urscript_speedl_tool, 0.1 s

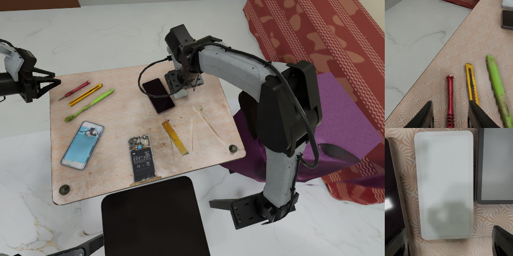R 29 564 390, -12 95 28, 91 0 41, 71. L -367 516 349, 61 51 60, 71 -1 -70, 30. Camera 614, 12 92 37, 99 -12 0

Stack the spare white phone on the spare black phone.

speedl(in_tool([-0.035, 0.008, 0.076, 0.02, 0.10, 0.00]), a=5) # right
rq_move(74) # right
speedl(in_tool([0.000, 0.000, 0.000, 0.00, 0.00, 0.00]), a=5) # left
rq_move(174) # left
